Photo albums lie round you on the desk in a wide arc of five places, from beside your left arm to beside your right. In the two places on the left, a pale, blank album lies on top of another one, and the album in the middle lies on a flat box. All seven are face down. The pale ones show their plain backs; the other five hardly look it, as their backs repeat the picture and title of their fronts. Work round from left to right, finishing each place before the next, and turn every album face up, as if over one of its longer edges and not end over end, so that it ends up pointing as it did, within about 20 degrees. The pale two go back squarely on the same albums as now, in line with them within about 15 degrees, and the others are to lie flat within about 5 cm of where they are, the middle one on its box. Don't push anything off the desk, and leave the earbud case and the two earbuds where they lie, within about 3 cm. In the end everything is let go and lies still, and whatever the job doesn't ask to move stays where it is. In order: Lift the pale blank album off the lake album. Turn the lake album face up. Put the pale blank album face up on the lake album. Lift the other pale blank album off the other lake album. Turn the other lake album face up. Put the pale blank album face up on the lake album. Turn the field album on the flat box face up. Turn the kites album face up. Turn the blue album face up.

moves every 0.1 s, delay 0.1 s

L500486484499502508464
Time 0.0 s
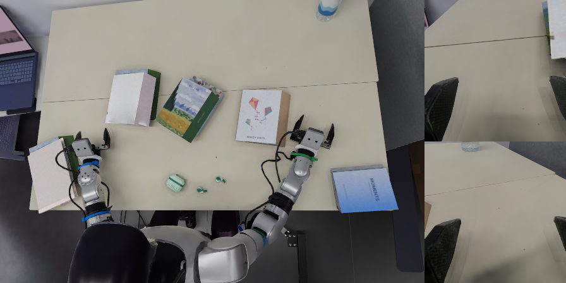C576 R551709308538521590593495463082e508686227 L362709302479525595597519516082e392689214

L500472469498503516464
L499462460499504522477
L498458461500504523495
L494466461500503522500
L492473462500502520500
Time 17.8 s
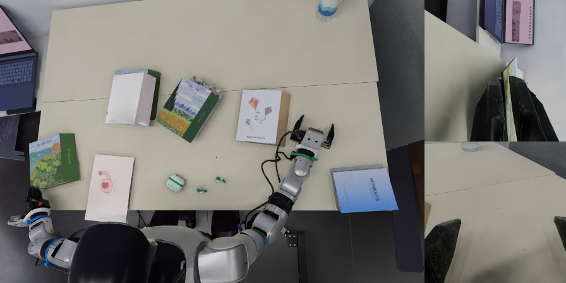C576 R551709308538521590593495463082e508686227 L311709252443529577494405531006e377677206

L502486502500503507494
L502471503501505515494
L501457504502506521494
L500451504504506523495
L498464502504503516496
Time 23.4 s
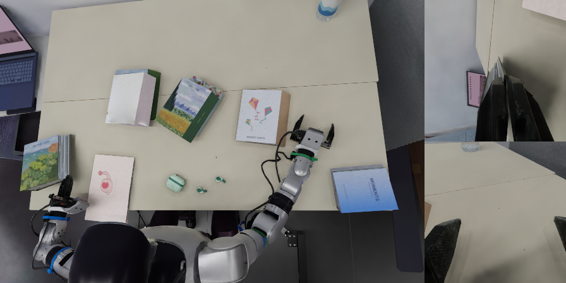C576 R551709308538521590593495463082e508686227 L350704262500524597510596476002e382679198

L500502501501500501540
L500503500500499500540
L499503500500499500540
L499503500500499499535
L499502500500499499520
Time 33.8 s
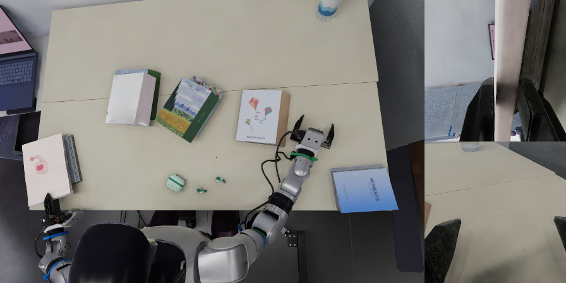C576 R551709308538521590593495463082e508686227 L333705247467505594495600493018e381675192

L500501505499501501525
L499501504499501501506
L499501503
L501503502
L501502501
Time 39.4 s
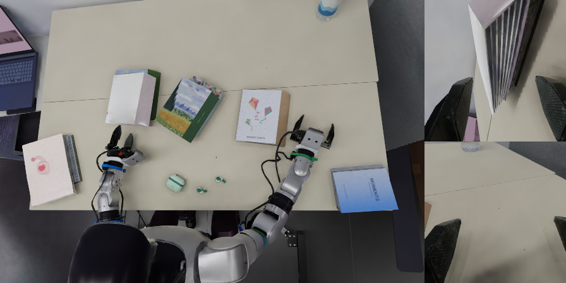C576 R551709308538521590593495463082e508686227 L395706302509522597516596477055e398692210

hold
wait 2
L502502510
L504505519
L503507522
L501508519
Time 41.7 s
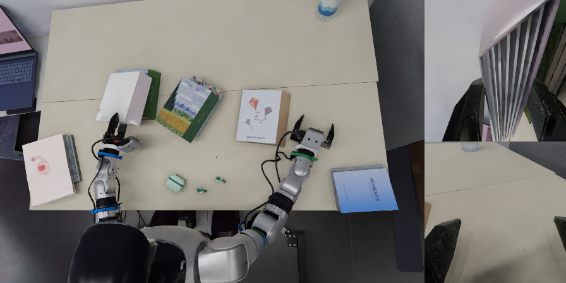C576 R551709308538521590593495463082e508686227 L393698312510512599516598487032e396691219

L498491501504500499490
L499495501
L499498500
hold
hold
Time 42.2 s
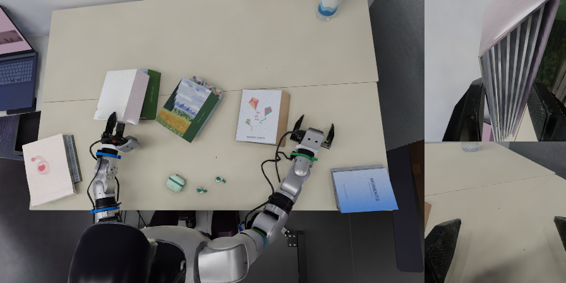C576 R551709308538521590593495463082e508686227 L393696312510508599517598490032e395691218

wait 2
L499497486500499494490
L498494471500499488490
L498491465500499486490
L498487464501500485490
L499487463502501484490
L499489464502501484490
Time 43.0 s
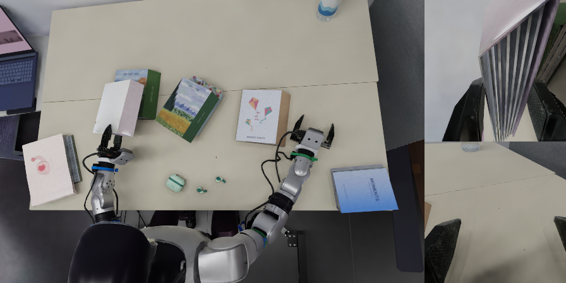C576 R551709308538521590593495463082e508686227 L391694299509507599533594490032e398692208

L500488463502500484490
L500488461501500484490
L500489463501500485490
L499489463501501485490
L500489461501501484490
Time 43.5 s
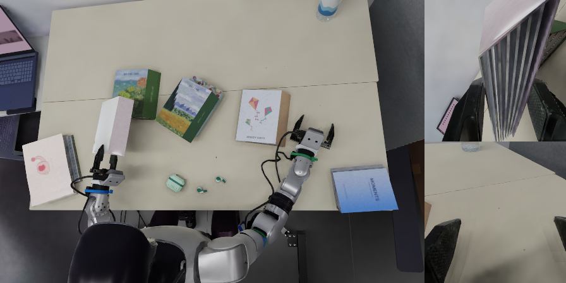C576 R551709308538521590593495463082e508686227 L389690283508503600554584493032e401689193

L499490462501501484490
L501492476499500471490
L502495489497501458490
L502500496494500447490
L503504497493502444490
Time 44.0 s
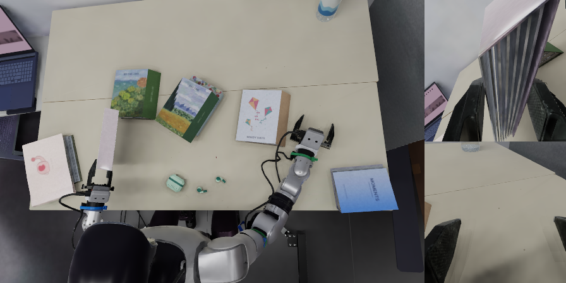C576 R551709308538521590593495463082e508686227 L388686273508499600583555494032e404685185

L504504497492502444490
L505504497492502444490
L506504496492502445490
L504503496493502445490
L504502495494502445490
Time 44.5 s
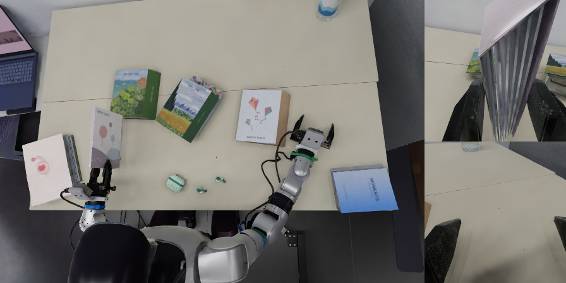C576 R551709308538521590593495463082e508686227 L387686274506500600597476494032e405685184

L504501495494502445490
L501503482495503459490
L497507469497504473490
L493512459497504483490
L494507471499502489490
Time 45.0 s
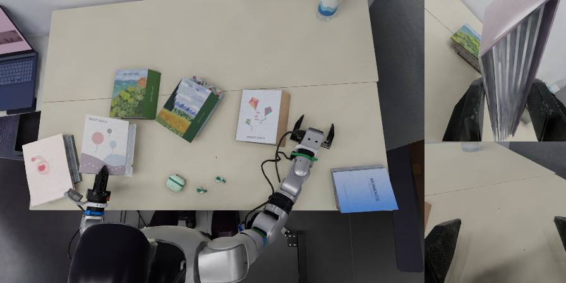C576 R551709308538521590593495463082e508686227 L386690267508503600565424497032e405682181

L494506470499502490490
L493507465499503489490
L491512457497503487490
L493507469498502490490
L493506468499501490490
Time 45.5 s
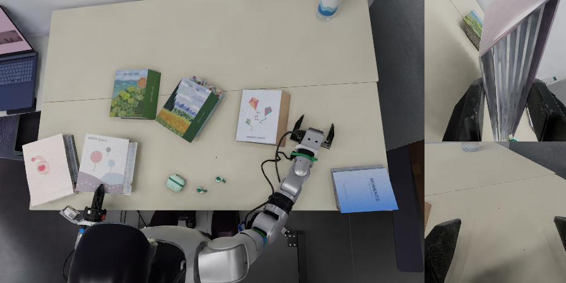C576 R551709308538521590593495463082e508686227 L384694254512505599552415498032e405675174

L492507463498502489490
L489511455497502486490
L492507467498501490490
L491507466498501489490
L491508461497501487490
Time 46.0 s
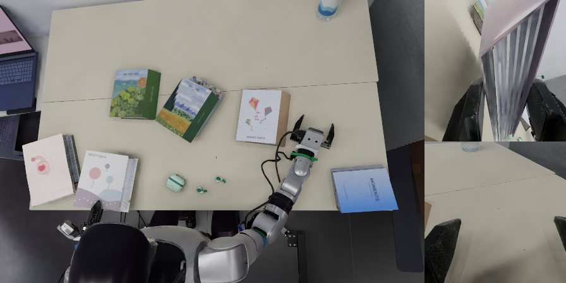C576 R551709308538521590593495463082e508686227 L381698243516505599539408498032e402671171

L490511459495501486490
L494517467495500487490
L497520476496499488490
L498521480496499489490
L499514483497499492490
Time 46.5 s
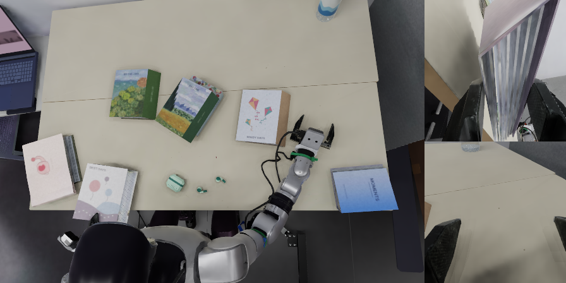C576 R551709308538521590593495463082e508686227 L379704233519505598523403501032e398670172

L499512486497499494490
L500511488498499494490
L500511489497499494490
L500509489497499494490
L500508489497499495490
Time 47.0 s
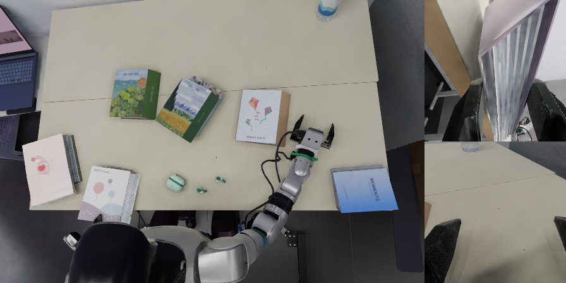C576 R551709308538521590593495463082e508686227 L379710232519505598516401502032e397673175

L500508489498499495490
L500510489497499495490
L500508488497499496490
L500506488496500498529
L500505488496500499529
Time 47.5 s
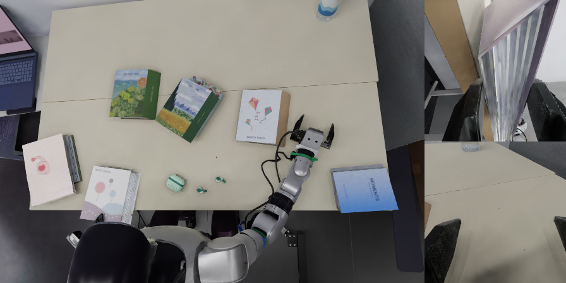C576 R551709308538521590593495463082e508686227 L379712232519503598511401501033e396674177

L500503488496499499525
L500503488497499499506
L500503488497499499500
L500503491497499499500
L500502494
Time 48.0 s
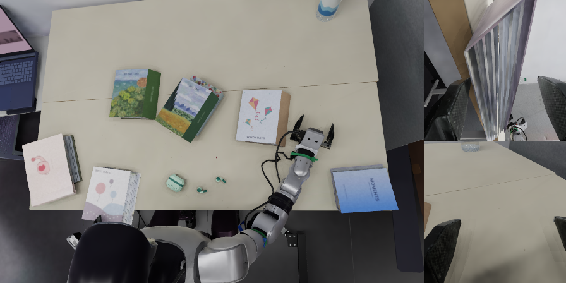C576 R551709308538521590593495463082e508686227 L379712231519505598510401503059e395674177

L500501497
hold
hold
hold
L497498485
L493497470
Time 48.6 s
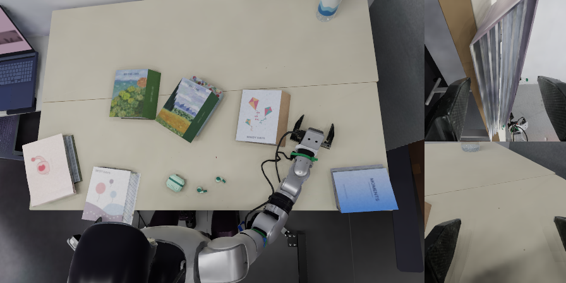C576 R551709308538521590593495463082e508686227 L379713229518506598509401504059e396673176

L493498471
L496487482501500507492
L498474491503499514493
L497459500506498521495
L495452508508497524500
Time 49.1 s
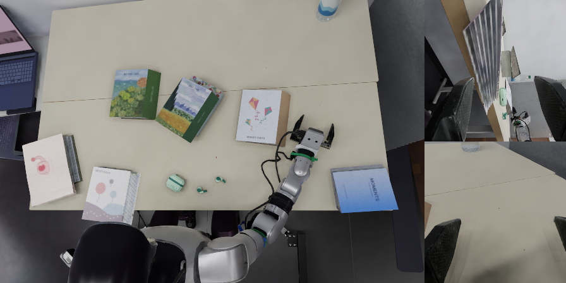C576 R551709308538521590593495463082e508686227 L377707219517508598518402505053e397668172

L495454518508497524500
L495458525508497524500e514484489
L496470535506497517500e506493496
L497479540504497510500
L497487533502498504500
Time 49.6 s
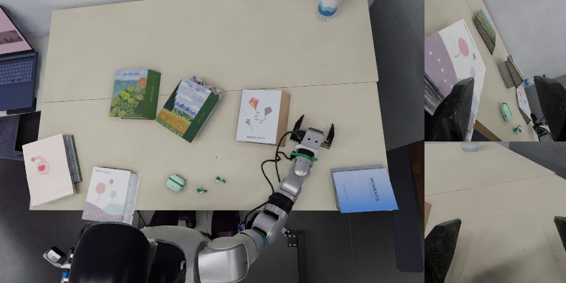C576 R551709308538521590593495463082e508686227 L376692228511506599546411500053e404661166

L498491533
L498495537501499501500
L499496543501498501500
L499496533
L500496532
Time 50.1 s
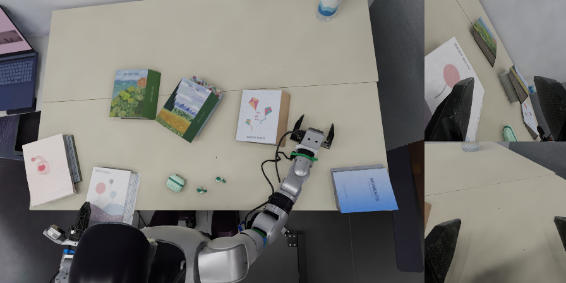C576 R551709308538521590593495463082e508686227 L375690243509507599548413501053e401666169

L500497536
L501496543501499501500
L500496533e494520517
L501497533e495521519
L501498536501499501500
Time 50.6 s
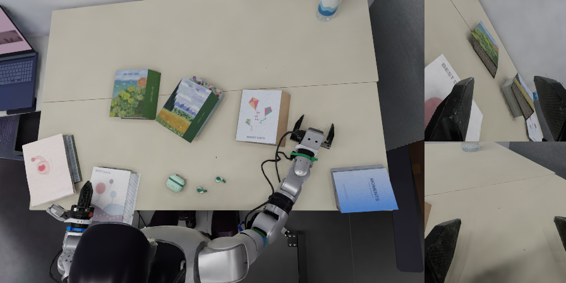C576 R551709308538521590593495463082e508686227 L375691258507507599549413503053e397674176

L501498542
L501500532
L501502532498498499500
L501504536497497497500
L502503543497497496500
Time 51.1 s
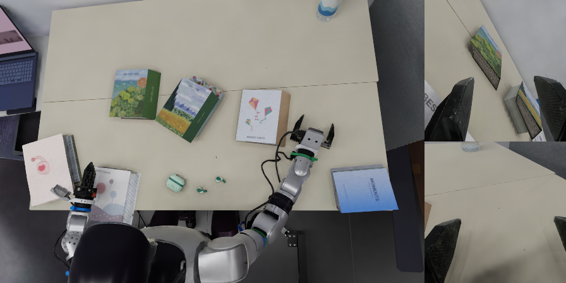C576 R551709308538521590593495463082e508686227 L375692273506510599549413506053e394681186

L502502531498498497500e500516529
L503505531496497495500e504515530
L503508534494495492500
L502509541493494491500
L504506529495496492500
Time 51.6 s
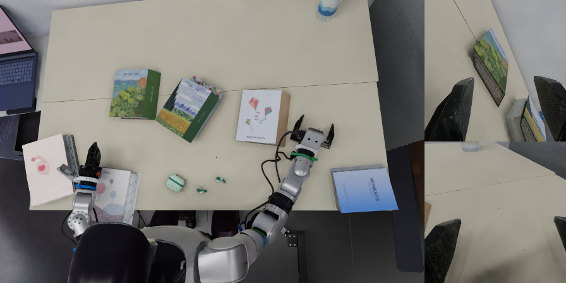C576 R551709308538521590593495463082e508686227 L375696288501517599541410515052e393688199

L505507530496497493500
L506508534495496492500
L506509541495496490500
L505508533495497493500e510504536
L504508527496498494500e510502530
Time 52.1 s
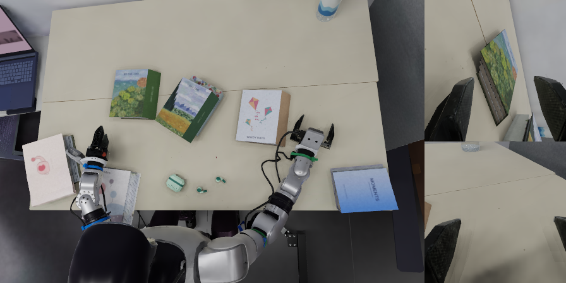C576 R551709308538521590593495463082e508686227 L376701300497526596528408526052e394691212

L503507522498498495500
L501505520499498495500
L503502519500499496500
L503498518501499497500
L504496516501500498500
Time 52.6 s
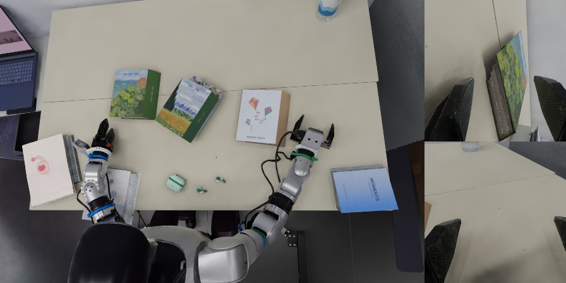C576 R551709308538521590593495463082e508686227 L376709308496534594517408534052e397691221

L504494516502500498500
L506493516502501498500
L505493516
L505493516502501499500
L505493513
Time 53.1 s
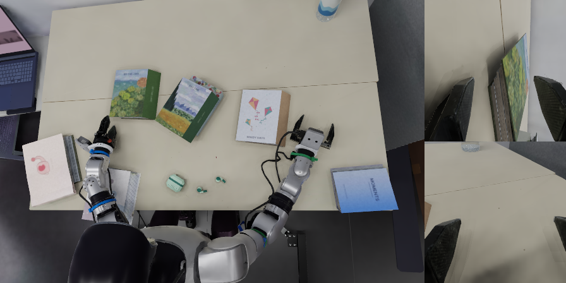C576 R551709308538521590593495463082e508686227 L376711311496535593511407536052e397690225

L505492509
L505492507
L505492507
L505492507
L505492507
L505492507
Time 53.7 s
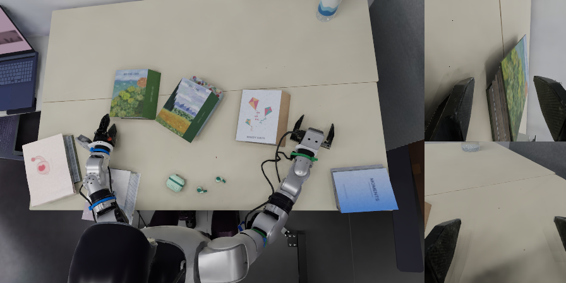C576 R551709308538521590593495463082e508686227 L376711312496536593511407536052e397690226

L503492505
L501494504
L500495502
L500497502
L500498501
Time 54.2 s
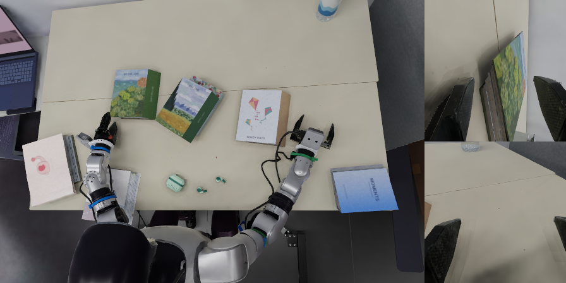C576 R551709308538521590593495463082e508686227 L377710313497535594512407535052e397690227

hold
hold
hold
L500500506
L501501512500501500500
L501502517
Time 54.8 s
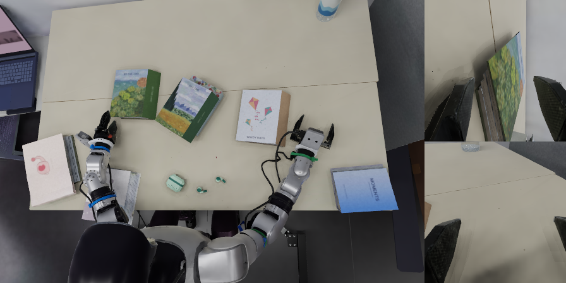C576 R551709308538521590593495463082e508686227 L378709315497534594512407534052e397689228

L501505518
L501505520
L500505520
L500505512498500500460
L501505505499500500460
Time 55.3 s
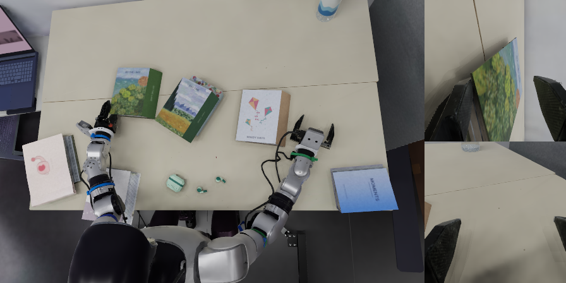C576 R551709308538521590593495463082e508686227 L377709324497534594513407534045e396685237

L501502501500501500461
L501498502501500499480
L502498501500501499491
L502499501500500499491
L502499501500500499491
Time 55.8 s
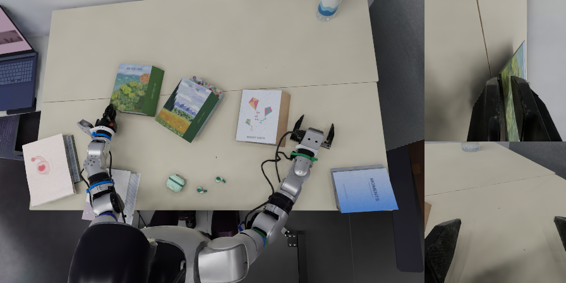C576 R551709308538521590593495463082e508686227 L377710324497535594513407535009e395684238

L502484502505503505491
L503469502510505511491
L504457502515507516492
L503454502516507518494
L502468502511505512495
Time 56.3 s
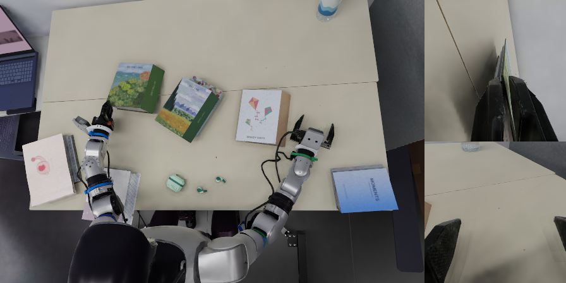C576 R551709308538521590593495463082e508686227 L378700325499525597526407525005e395685236

L501482501506503506495
L500493500503501502495
L499495500
L499496500
L498497500
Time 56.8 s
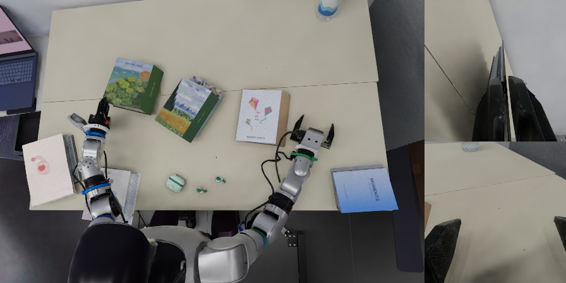C576 R551709308538521590593495463082e508686227 L379695326501519598534408518005e393684236

L498497500
L498498500
hold
hold
L502493500504500505496
L505486499508501510496
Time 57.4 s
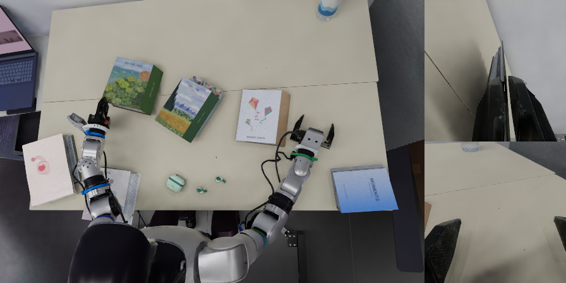C576 R551709308538521590593495463082e508686227 L379694326501517598535408516005e393684235

L508481499511502514496
L510479500512503515496
L510479501512502516496
L509480501512502516496
L509480500512502516496
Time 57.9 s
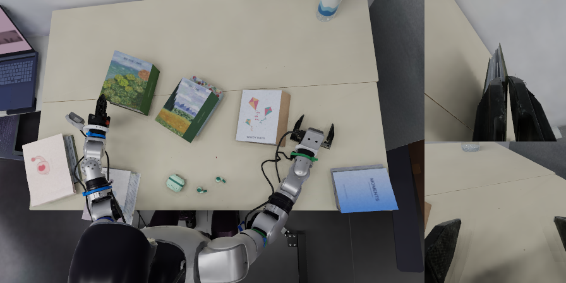C576 R551709308538521590593495463082e508686227 L382686326502503600554416501004e393685234

L509480500513502515496
L509478500513501515496
L508478500513501516496
L505485500510498531496
L502491500509494547496
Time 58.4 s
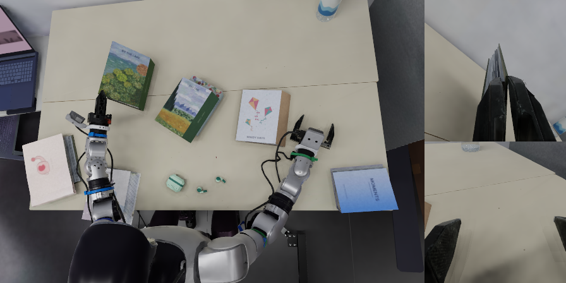C576 R551709308538521590593495463082e508686227 L386678326507487599572432486004e393685233

L499496500508490558497
L500499500508489560497
L500499500507488560500
L499500500507488560500
L499498500508489560500
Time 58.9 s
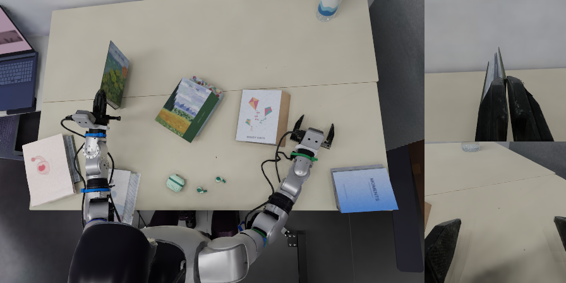C576 R551709308538521590593495463082e508686227 L386676326508485599599509493002e389683233

L499497500509489560499
L511503497505493547499
L522510495501497534498
L529515492498499525498
L527517492497499523499
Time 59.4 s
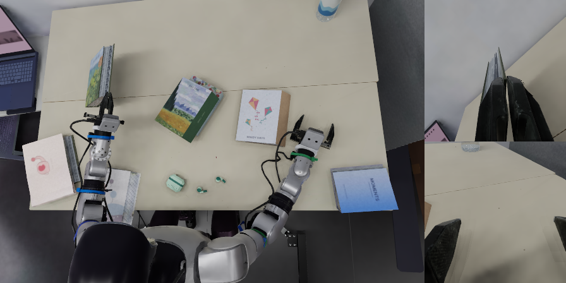C576 R551709308538521590593495463082e508686227 L393680324512490599568573499002e385681231

L526516492498498523499
L526515493498498523498e507508495
L524517493498498523498
L523519493497498523499
L511511496499498516499
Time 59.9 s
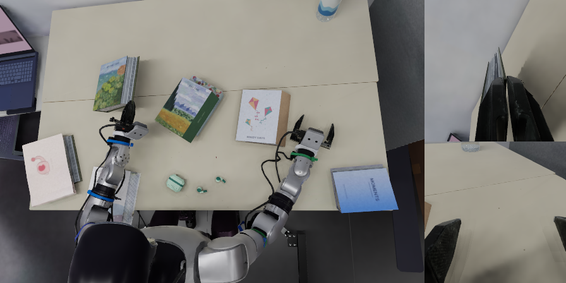C576 R551709308538521590593495463082e508686227 L407691320516504599541591489002e387684229

L508512498500499514498
L505513499500499514499
L506516500500499515499
L504512501501499512499
L502508502502500510499
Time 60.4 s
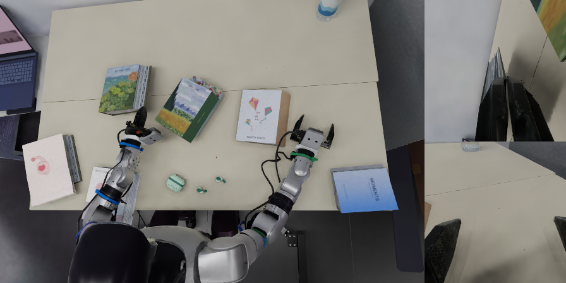C576 R551709308538521590593495463082e508686227 L413700318517514598520596482002e389684229

L499505503502499508499
L499503504503499507499
L498501504503499506499
L498501503503499506499
L498500503503499505499
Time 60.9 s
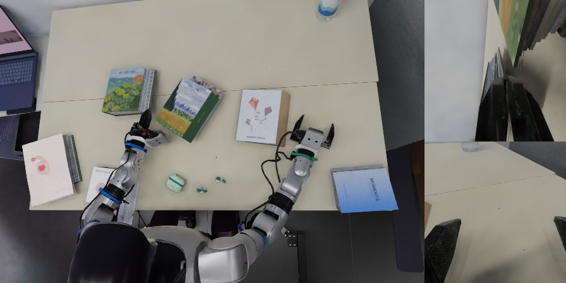C576 R551709308538521590593495463082e508686227 L415705318517519597509597479002e390685230

L498500504503498505499
L498499504503498503540
L497497504503498502540
L496497503503498501540
L496497503502498501540
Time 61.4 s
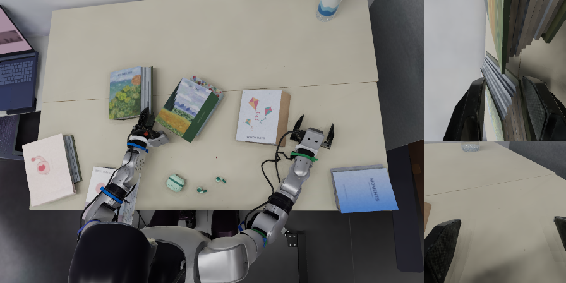C576 R551709308538521590593495463082e508686227 L416706318517519597505598480038e390685231

L496497503502498501535
L496496502502498500521
L496497502502498500506
L496500501
L497500501
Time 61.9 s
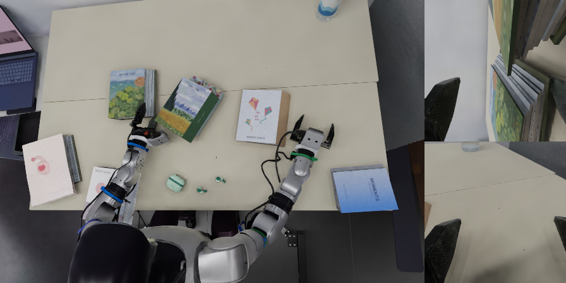C576 R551709308538521590593495463082e508686227 L415705319516518597505598481079e390685231

L498500500
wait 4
L502502491493499498500
L504503483486498496500
L503499476483498495479
L501495474485497494479
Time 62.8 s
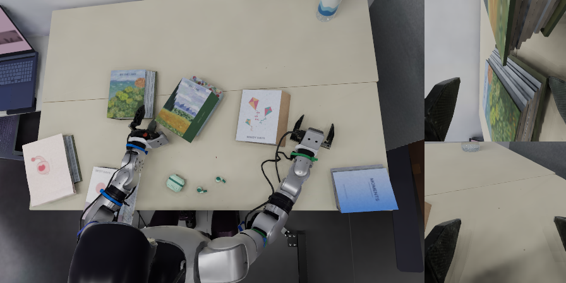C576 R551709308538521590593495463082e508686227 L415706315514526595507596473075e389685228

L487479471498495495487
L475468469508494497500
L467461466515493499500
L468457466519493500500
L474467466515495501500
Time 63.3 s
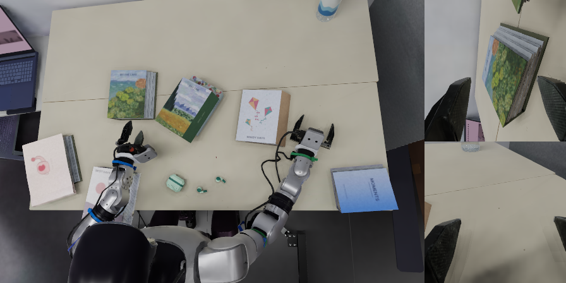C576 R551709308538521590593495463082e508686227 L405698301506525597513596474058e382682215

L478475467510498502500
L483481469507501502500
L486488467505502501500
L487493465504502500500
L487495463504502500500
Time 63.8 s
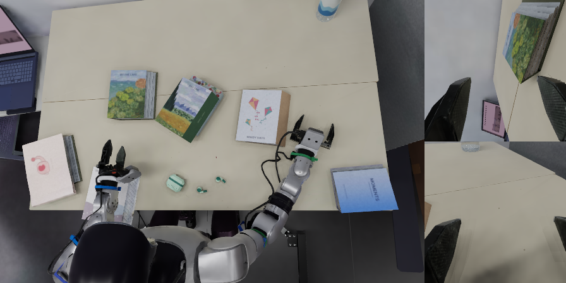C576 R551709308538521590593495463082e508686227 L395691285501514599510599486058e378674197

L493495476503502500500
L493496476503502500500
L490498471
L486502461501502501500
L490500475
